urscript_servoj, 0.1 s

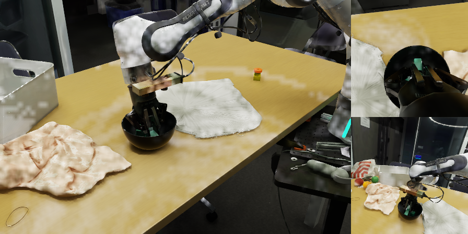R joints 26 47 10 -75 8 112 59, 547 441 38, -30 16 -94, 49 87 0, 25. Camera 122 1175 606, 37 -78 -51, -90 -43 0
servoj([0.4512, 0.8262, 0.1813, -1.3037, 0.1456, 1.9543, 1.0254])
rq_move(183)

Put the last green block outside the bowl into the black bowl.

servoj([0.4494, 0.8307, 0.1852, -1.2949, 0.1445, 1.9501, 1.0305])
rq_move(255)
